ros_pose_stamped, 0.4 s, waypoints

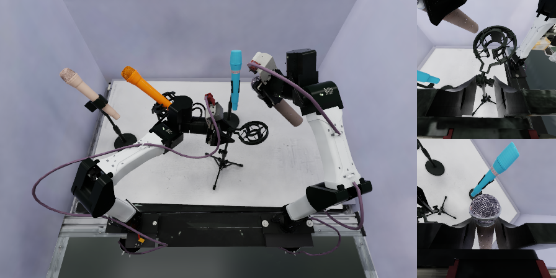R 362 -177 395, 69 44 -57, 70 -61 37, 40. L 247 -72 302, -2 -99 -11, -100 2 4, 36. Camera -156 9 966, 50 0 -87, 0 -100 0
right_pose: {position: {x: 0.3620, y: -0.1769, z: 0.3955}, orientation: {x: -0.770, y: -0.441, z: -0.461, w: 0.021}}
right_gripper: {position: 0.0402}
left_pose: {position: {x: 0.2471, y: -0.0724, z: 0.3022}, orientation: {x: 0.531, y: -0.521, z: 0.457, w: 0.487}}
left_gripper: {position: 0.0361}

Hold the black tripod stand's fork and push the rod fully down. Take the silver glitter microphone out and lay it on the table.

right_pose: {position: {x: 0.3740, y: -0.2035, z: 0.3461}, orientation: {x: -0.776, y: -0.452, z: -0.438, w: 0.039}}
right_gripper: {position: 0.0000}
left_pose: {position: {x: 0.2158, y: -0.0894, z: 0.3365}, orientation: {x: 0.423, y: -0.583, z: 0.438, w: 0.538}}
left_gripper: {position: 0.0000}
